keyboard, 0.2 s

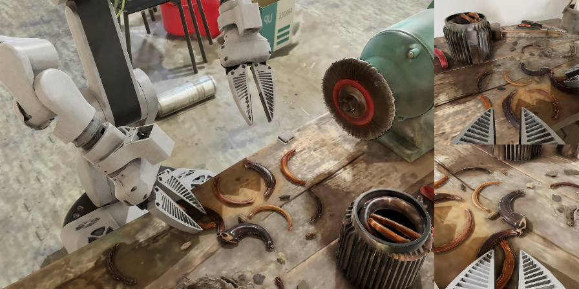R -40 752 601, 66 74 -11, -17 1 -99, 28. L 83 673 796, 19 58 -79, -97 0 -24, 32. Base. Camera 770, 0 69 73, 100 0 0

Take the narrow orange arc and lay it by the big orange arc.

R> f1 s1
